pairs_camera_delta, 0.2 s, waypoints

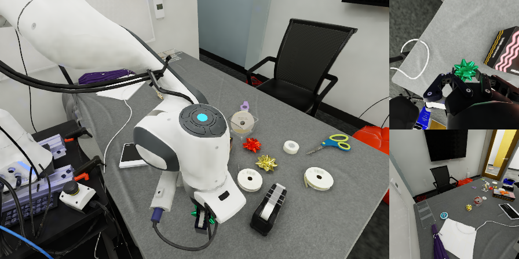R 30 230 518, 5 73 68, 20 -68 71, 62. Camera 611, -5 -73 -68

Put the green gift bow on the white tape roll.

position x=-4 y=-40 z=+0 rotation rx=+0.1 ry=+0.1 rz=-0.1 grip=-1
